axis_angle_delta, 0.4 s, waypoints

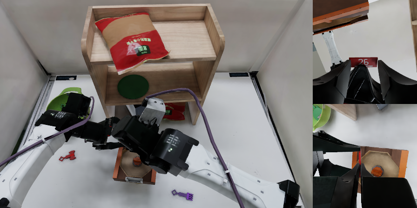R 263 67 257, 70 24 -67, -3 -93 -36, 2. L 270 89 239, 4 -81 -58, 96 -12 24, 47. Camera 0 11 831, 56 -2 -83, -1 -100 2

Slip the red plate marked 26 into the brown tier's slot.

right position: 0.0 0.0 0.2; rotation: 0.85 -0.49 0.21 0.6; gripper: 0.0
left position: -0.1 0.0 0.1; rotation: -0.66 0.74 -0.15 0.8; gripper: 6.2
